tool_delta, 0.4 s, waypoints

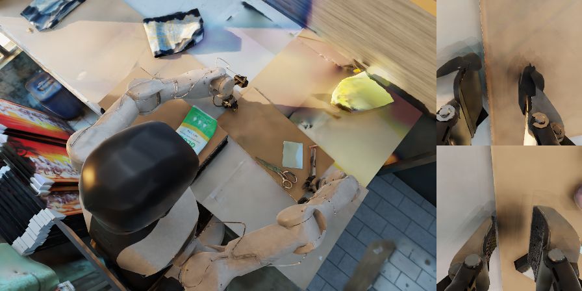R 405 1182 138, -19 98 9, -68 -19 71, 27. L 68 1183 533, 25 97 -2, 69 -19 -70, 27. Camera 1198, 0 96 27, 100 0 0

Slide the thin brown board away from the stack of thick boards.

R499505503500500500499 L500506503500500500499
